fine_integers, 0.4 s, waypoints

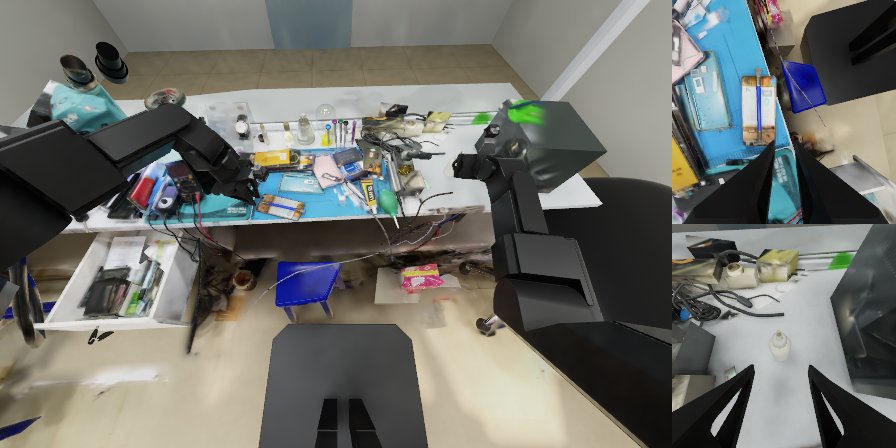R 709 -375 89, 76 -4 -64, -6 -100 0, 61. L 560 249 112, -7 -30 -95, -97 24 0, 22. Base. Camera 220 25 574, 50 0 -87, 0 -100 0
70910,-37461,8906,28264,-853,13141,6145,56045,24852,11175,17798,-22715,2827,2230,0,0,0

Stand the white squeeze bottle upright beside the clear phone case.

71016,-37228,8869,28273,-809,13175,6218,55841,24897,11094,17772,-22712,2802,2396,0,0,-3
